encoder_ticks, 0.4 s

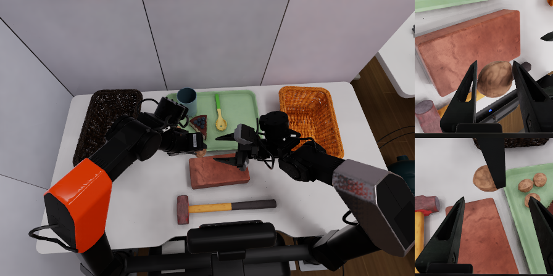R joints 32 101 -58 -13 44 -24, 289 -20 170, 18 94 -30, 98 -19 0, 59. L joints -35 111 -102 49 -20 -39, 296 37 161, 15 -57 -81, -12 -82 56, 33. Camera 50 29 766, 42 -3 -91, -7 -100 0
2414,3199,1385,1903,2551,1775,59,1653,3308,885,2607,1815,1601,33

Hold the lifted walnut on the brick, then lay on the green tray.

2414,3199,1385,1903,2551,1775,60,1641,3315,883,2601,1809,1604,0
